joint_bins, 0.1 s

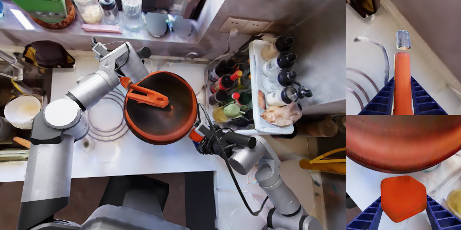R joints -55 -63 46 -113 -80 73 -104, 373 -132 132, 13 39 -91, 95 -32 -1, 68. L joints -77 40 -67 -46 56 82 -11, 536 334 84, 16 45 -88, 95 -32 1, 31. Camera 272 107 910, 19 -13 -97, 32 -93 18

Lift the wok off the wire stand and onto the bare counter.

128 128 128 128 128 128 128 69 128 127 128 129 128 127 128 0
